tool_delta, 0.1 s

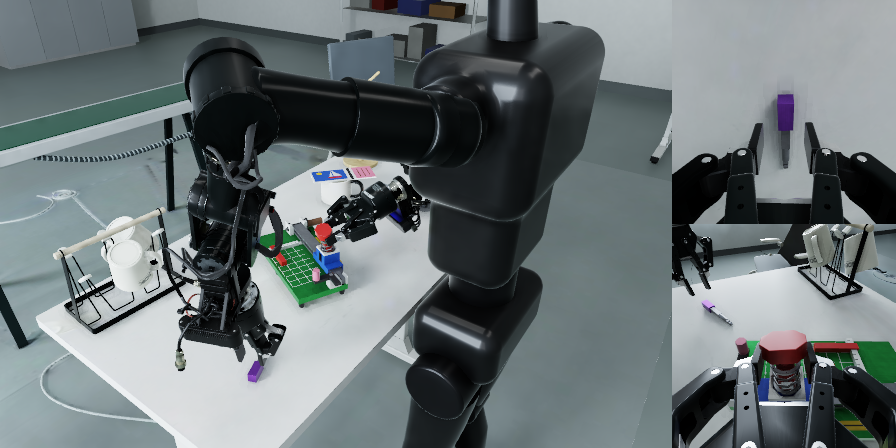R -23 586 923, -83 37 -42, -46 -2 89, 42. L -146 647 636, 5 98 21, -97 0 24, 37. Camera 704, 0 52 86, 100 0 0

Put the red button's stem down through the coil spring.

R492500503500500500458 L500500500500500500499
